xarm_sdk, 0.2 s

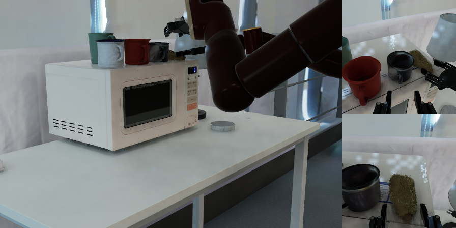R 724 -171 284, 97 13 -19, 14 -99 1, 57. L 640 -9 361, 82 -45 -34, -48 -88 1, 39. Camera -225 1095 407, 61 -76 -21, -78 -62 0
right.set_servo_cartesian([724.0, -170.7, 283.8, 176.5, -79.3, 11.3])
right.set_gripper_position(679)
left.set_servo_cartesian([640.4, -9.0, 360.9, 179.1, -69.9, -27.9])
left.set_gripper_position(465)

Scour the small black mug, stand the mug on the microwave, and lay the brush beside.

right.set_servo_cartesian([702.0, -175.0, 298.4, 176.7, -79.8, 11.2])
right.set_gripper_position(694)
left.set_servo_cartesian([640.3, -9.2, 360.9, 179.4, -69.9, -28.1])
left.set_gripper_position(478)
